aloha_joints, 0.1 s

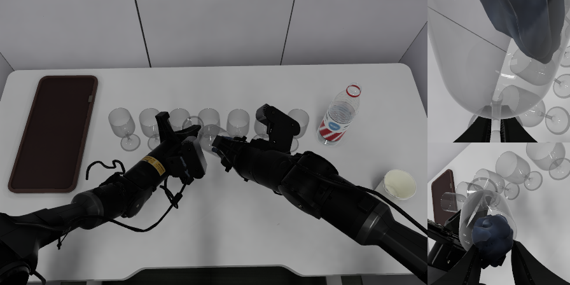R joints 46 84 -65 -9 33 75, 298 -26 260, 55 44 -71, -20 -76 -62, 24. L joints -35 97 -43 0 -31 59, 381 42 190, 77 -54 -33, -53 -27 -80, 7. Camera -4 1 866, 47 0 -88, 0 -100 0
[-0.619, 1.692, -0.751, -0.005, -0.539, 1.030, 0.07, 0.795, 1.467, -1.131, -0.157, 0.569, 1.303, 0.24]

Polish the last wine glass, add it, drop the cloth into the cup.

[-0.619, 1.692, -0.751, -0.005, -0.539, 1.030, 0.00, 0.793, 1.469, -1.121, -0.188, 0.569, 0.653, 0.00]
